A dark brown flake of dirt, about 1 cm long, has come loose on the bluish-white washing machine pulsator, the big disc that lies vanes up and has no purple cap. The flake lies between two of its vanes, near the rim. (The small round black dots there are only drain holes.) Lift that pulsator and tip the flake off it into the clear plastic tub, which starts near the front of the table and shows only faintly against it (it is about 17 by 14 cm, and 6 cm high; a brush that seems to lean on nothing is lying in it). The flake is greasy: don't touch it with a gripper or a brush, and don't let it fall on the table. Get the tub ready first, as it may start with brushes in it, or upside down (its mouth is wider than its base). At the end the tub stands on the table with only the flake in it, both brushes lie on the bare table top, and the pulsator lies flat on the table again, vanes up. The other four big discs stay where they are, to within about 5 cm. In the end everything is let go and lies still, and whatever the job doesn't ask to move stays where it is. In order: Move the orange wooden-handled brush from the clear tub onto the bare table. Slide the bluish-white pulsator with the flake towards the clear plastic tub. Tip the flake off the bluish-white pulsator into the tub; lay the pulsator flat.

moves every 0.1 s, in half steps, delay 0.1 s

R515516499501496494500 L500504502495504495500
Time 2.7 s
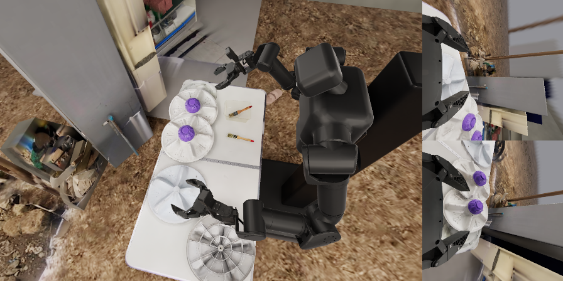C559 R502720474419559495496502600108e623708451 L463716315415525546547501588108e600706281

R531534499503492488500 L500508502492510492500
R571560497505486481500 L499508506483520486500
R601578492506482475500 L497518505475524477500
R620576490506484475500 L494516507471528476500
R625564485506488477500 L496518509469532474500
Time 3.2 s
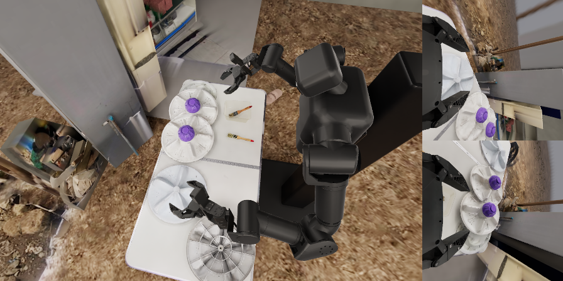C559 R516731473428569489485500599108e635704454 L463721316427544552560505580108e592701271

R632554483505490481500 L494520507469532474500
R632546481504490484500 L492518506469530474500
R634546482502492484500 L494522507470530472500
R634544482502492484500 L494520507470532472500
R604534487503496488500 L493518502469530474500
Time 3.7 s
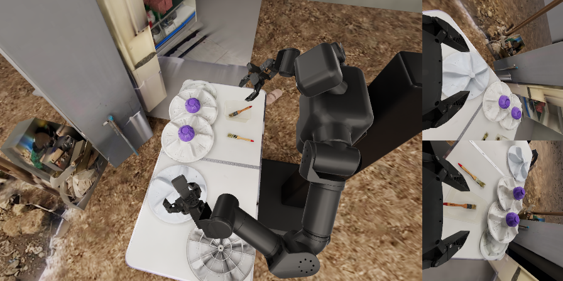C559 R550744467441579485474499597108e662691448 L463728318462576553584504555108e565684258

R576526492500498490500 L493516502471528476500
R536512495e526470496 L493510504479520485500
R515504499 L493506502484512490500
R504500501 L496504499491506494500
L496498501
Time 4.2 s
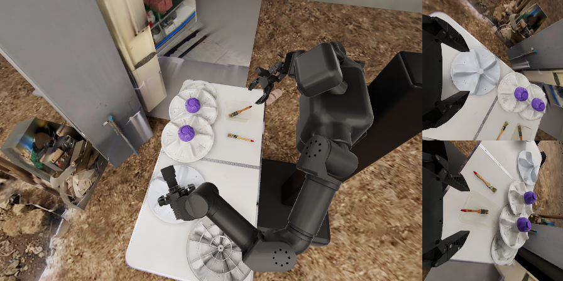C559 R560747466444582484473500596108e671683444 L463731319481588543591500541108e549673259

hold
hold
hold
hold
R498524500500502500460
R497548497500506500460
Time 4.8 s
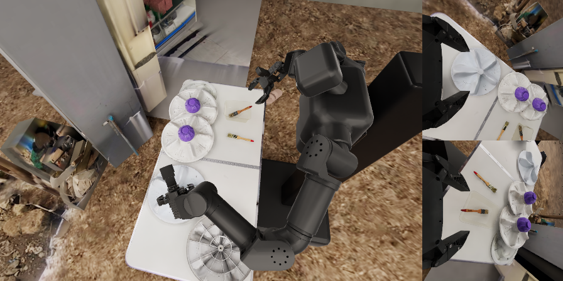C559 R559748466444582485474499596104e671684444 L462731319481588543592500540108e548673260

R490576491498508500460
R481588487498506500460
R473578485498504500460
R466562486498500500467
R470540488498500501481e474518520
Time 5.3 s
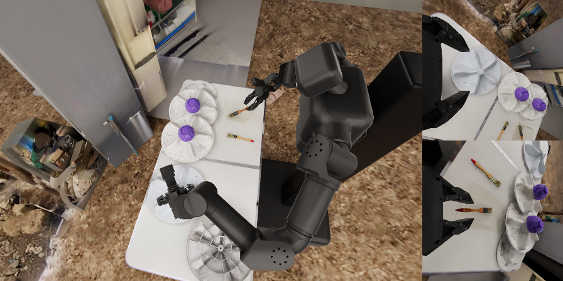C559 R555766465444582488478500598034e667688443 L462731319481588543592500540108e548673260

R479526493500500500493e483508518
R493514496500498500470
R497506497500500500471
R500502500500500500481
R500502498498500500489
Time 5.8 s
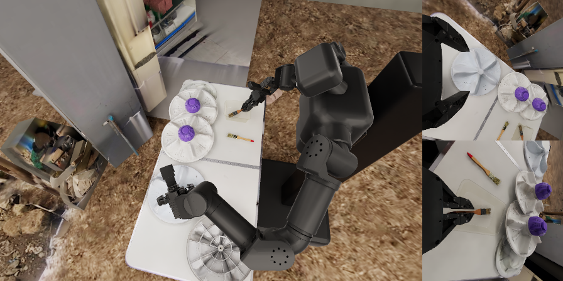C559 R552769464443581488478499597011e664690445 L462731319481588543592500540108e548673260

R500502500498500500489
R500502500500500498489
hold
hold
hold
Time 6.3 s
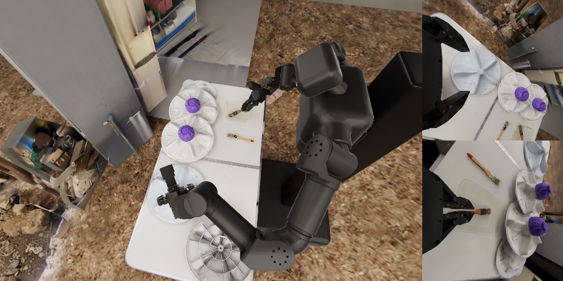C559 R552769464444582487477500597011e664690445 L462731319481588543592500540108e548673260

hold
R502488500498500508490
R504472501497500514490
R513448507492502525490
R511426513491502535490
R508444551493504529490e529470493
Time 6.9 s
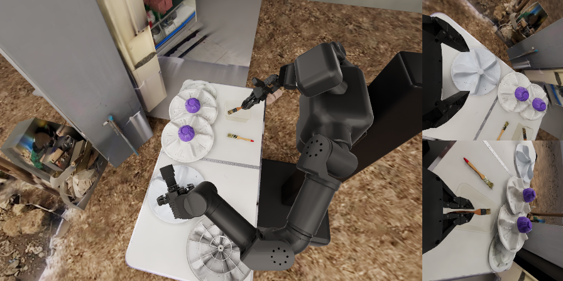C559 R551758464429569483477500597011e668688442 L462731319481588543592500540108e548673260

R499464578494502525490e503486528
R484490607498500518490
R475512619499502512490
R468534614500502508490
R472552596
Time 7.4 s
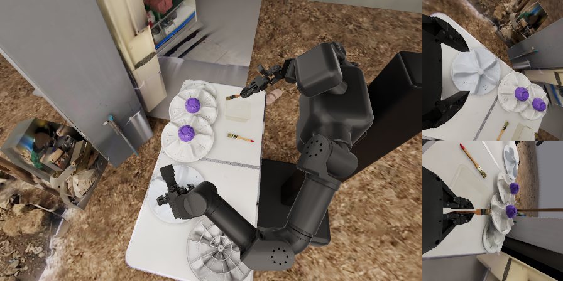C559 R548758488420557482477500597011e664689448 L462731319481588543592500540108e548673260

R480566563
R486570540
R492564515
R495552505
R496534499
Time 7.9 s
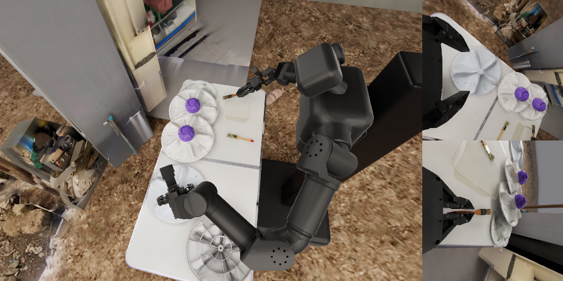C559 R545774498420557482478500598011e652696454 L462731319481588543592500540108e548673260

R498520500
R497506497500500502517
R499502498500500502517
R499500498500500502514
R499500498500500502505
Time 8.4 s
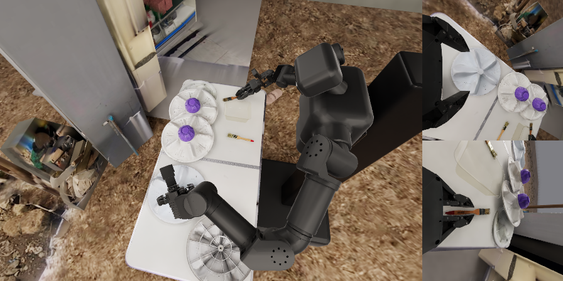C559 R545776498420557482478500598024e649697454 L462731319481588543592500540108e548673260

R499500496
R501500496
hold
hold
hold
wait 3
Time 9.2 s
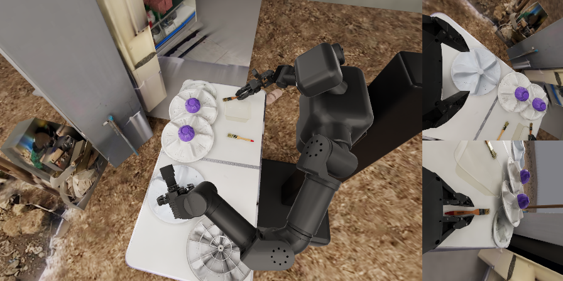C559 R545776498419556482478500598027e650697454 L462731319481588543592500540108e548674260

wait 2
R500486500 L498518510502500500500
R500470500 L493534519
R500442498 L490562531504500501495
R501422494 L486580542506500501495
R498416475502490499521 L491592545508500500494
R496420456503482497521 L489590545508500502495
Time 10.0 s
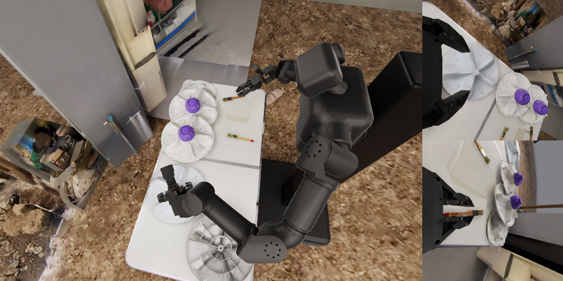C559 R545764496419556481477500597029e656693454 L459743326479586546592500540105e547680266

R492432422505470495532 L488590540
R490446399505462495522 L490588541504498499500
R490456380506458493532 L492578533
R490462372506456493522 L492572523
R487462367504454493532 L494564517
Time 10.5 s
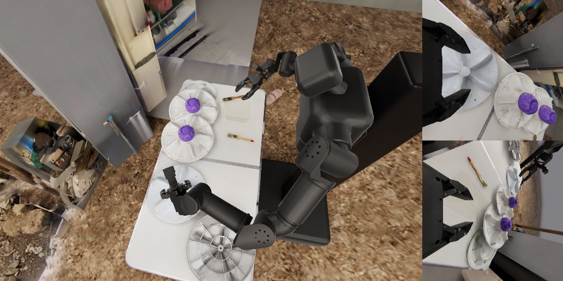C559 R542748469433561458446498584077e661685460 L455766337478584550592500540102e546690277

R487464369504454493522 L494552515
R487464375506456493522e471492542 L496534507
R488466382505458495513e461498542 L497522503
R487470412502468499507 L496510501501500502477
R490480442502478499500 L498504500502500500477
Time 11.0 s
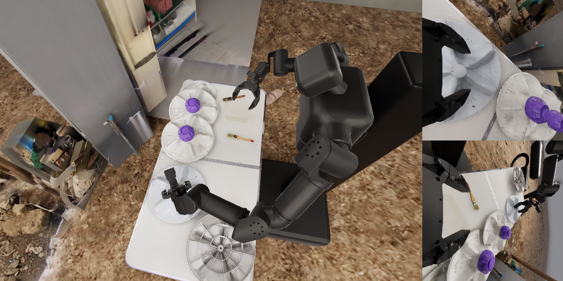C559 R540740442453566441422500562106e656682468 L454774339478584550592500540100e545692283

R495490472502490499500 L500502498500500500481
R497494489 L500500498500500500492
L500502498498500500494
L500502498498500500494
L500502498500500500494
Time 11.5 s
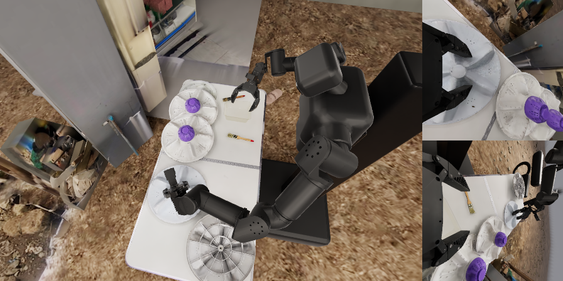C559 R539739437458566438418500557108e653681472 L454774339478584550592500540084e545692283

L502504499500498500505
L500502498
L503504497
L503504497
L503504497
L503504497
L503504497
L502504499
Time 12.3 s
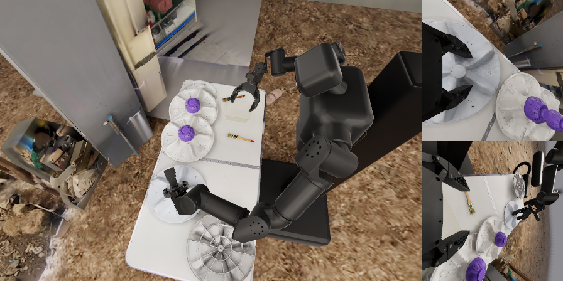C559 R539739436458567438417500556108e653681472 L454774339478583550592500540083e545693283

L502504499
L507504498
L513502497500498500500
L527502498500494498500
L535502498499492498500
L549502502500488498500
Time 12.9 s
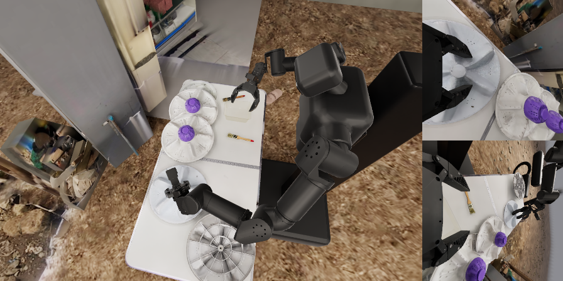C559 R539739436458567438417500556108e653681472 L457773339475584549590501544081e550694280

L559502502500486498500
L571504505500486498500
L574504508500484498500
L582504512500482498500
L584506517501482496500
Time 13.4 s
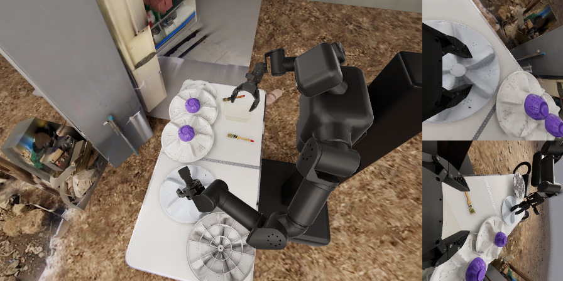C559 R539739436458567438417500556108e653681472 L472773339467584543582502558080e564699276

L589506524503482497500
L589506524503480497500
L590506528503480497500
L587506532503480497500
L586506536503480495500
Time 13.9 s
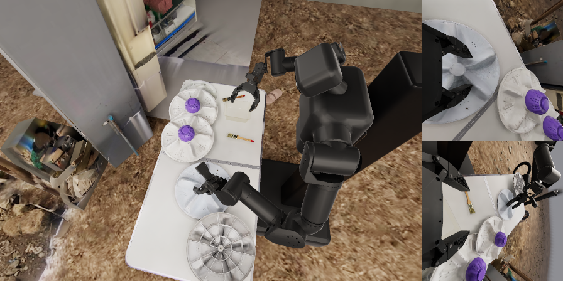C559 R539739436458567438417500556108e653681472 L489773344459583538571502571080e581706280

L586506538503480495500
L579508538503482497500
L575508539501484496500
L569506540501486496500
L566506543503486495500
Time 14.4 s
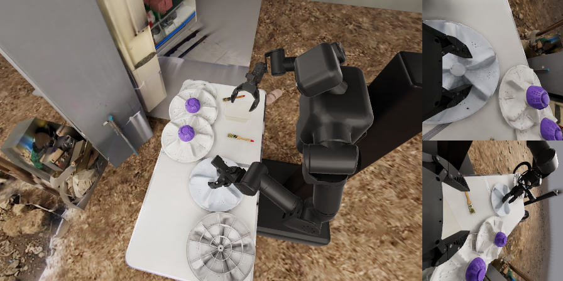C559 R539739436458567438417500556108e653681472 L507773352453583529556502583080e601711292

L553508536503488495500
L546508532503492497500e529496515
L535508523e515496499
L529508517501498496500
L520508511
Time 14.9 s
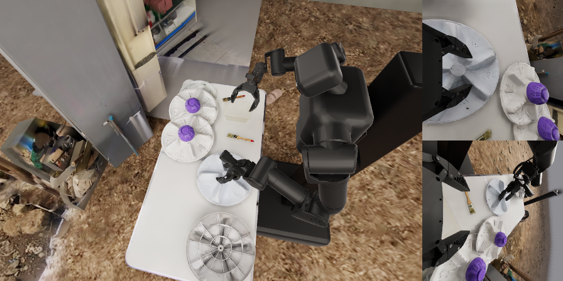C559 R539739436458567438417500556108e653681472 L514773357450583526548502588080e609711298

L516508510
L513508505
L513508505e496500493
L513508505
L511508505
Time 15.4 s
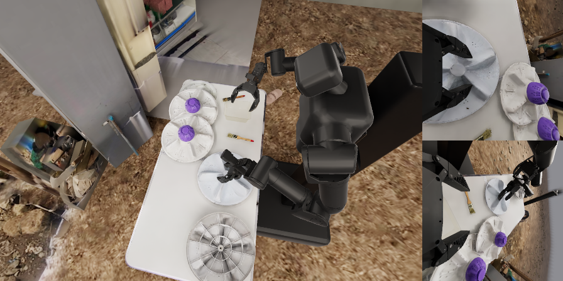C559 R539739436458567438417500556108e652681472 L515773358450583526548501588080e610711298

L511508505
L511508505
R491504487500502500480 L511504505501502496514
R480508472500502500480 L511500505501504496514
R461514441500502500463 L519478497505506505511
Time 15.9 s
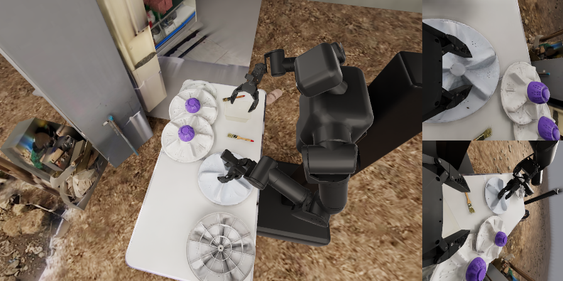C559 R537740434457567439418500558094e649684472 L516773358452584527549500587089e611708294

R445520421502504499473 L521454489509506515500
R434520401500504500464 L537440476509512521496e551442393
R427520395500504500475 L544430465509518529495e556412365
R426522389500504500464 L545446451499528537488
R424520389500504502474 L549464450490536541490
